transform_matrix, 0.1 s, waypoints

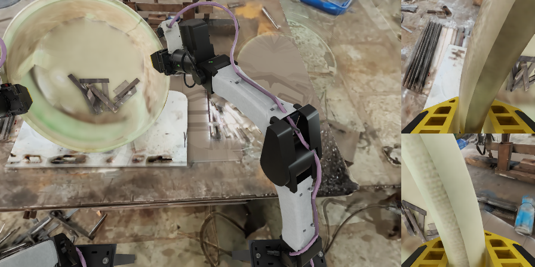R 529 78 215, 59 68 -43, 67 -71 -20, 22. L 356 406 237, 72 13 -68, 23 -97 6, 21. Camera 5 -1 701, 48 -7 -88, -3 -100 7
right matrix: 0.445 0.672 0.592 0.529 0.174 -0.713 0.679 0.078 0.879 -0.199 -0.434 0.215; gripper: 0.022
left matrix: 0.651 0.232 0.723 0.356 0.199 -0.971 0.132 0.406 0.732 0.057 -0.678 0.237; gripper: 0.021

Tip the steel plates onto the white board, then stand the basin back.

right matrix: 0.311 0.710 0.632 0.546 0.104 -0.686 0.720 0.082 0.945 -0.158 -0.287 0.258; gripper: 0.000
left matrix: 0.529 0.191 0.827 0.367 0.154 -0.980 0.128 0.407 0.835 0.060 -0.548 0.282; gripper: 0.000
